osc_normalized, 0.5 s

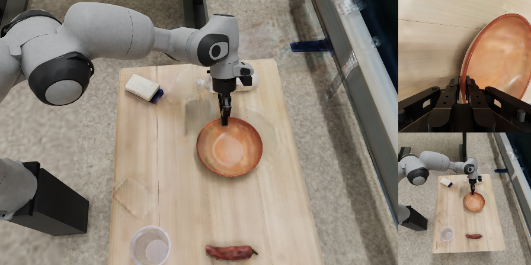R 674 175 40, -1 -57 -82, 1 -82 57, 9. Camera 558 -309 931, 3 45 -89, 100 -8 -1

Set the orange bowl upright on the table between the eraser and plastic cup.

[0.001, 0.000, 0.010, -0.005, -0.002, -0.003, 0.99]
